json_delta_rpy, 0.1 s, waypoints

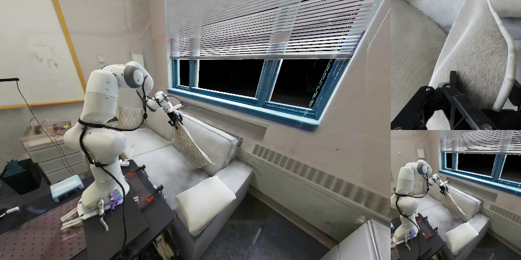R 606 195 524, 25 -55 -80, -96 -5 -27, 61. Camera -26 -617 996, 65 62 -44, 71 -70 4

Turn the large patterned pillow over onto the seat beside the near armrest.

{"arm": {"position": {"x": -29.0, "y": 11.5, "z": -25.1}, "rotation": {"roll": -4.8, "pitch": -4.2, "yaw": -4.3}, "grip": 0.71}}
